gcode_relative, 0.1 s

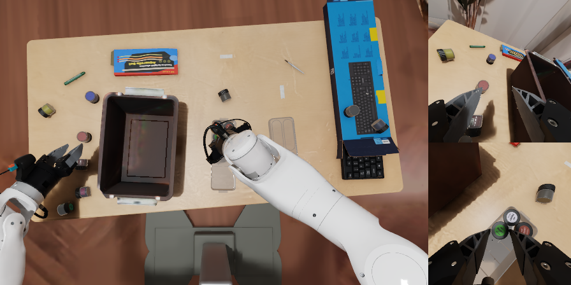R 526 -12 47, 27 25 -93, 69 -73 0, 39. L 497 407 105, 73 -30 -61, -1 -90 43, 53. Camera 444 18 875, 9 -1 -100, 0 -100 1

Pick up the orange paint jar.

T1 G91 G1 X0.5 Y0.4 Z8.9 A0.2 B0.0 C-0.1 S46.1
T2 G91 G1 X3.2 Y3.7 Z-7.8 A6.0 B1.3 C-0.5 S53.8
